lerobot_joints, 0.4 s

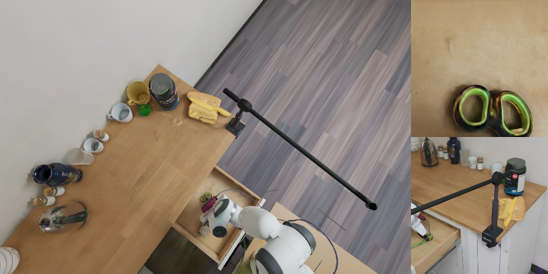R joints -52 29 31 -142 -120 158 145, 427 -106 -167, 29 -23 -93, -18 -97 19, 42. Camera 525 -169 1230, 12 -17 -98, -81 -59 0
{"j1.pos": -52.0, "j2.pos": 28.8, "j3.pos": 31.2, "j4.pos": -141.6, "j5.pos": -119.7, "j6.pos": 157.9, "j7.pos": 144.7, "grip.pos": 53}

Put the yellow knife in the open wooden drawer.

{"j1.pos": -52.2, "j2.pos": 21.0, "j3.pos": 30.9, "j4.pos": -144.4, "j5.pos": -110.2, "j6.pos": 161.9, "j7.pos": 135.3, "grip.pos": 53}
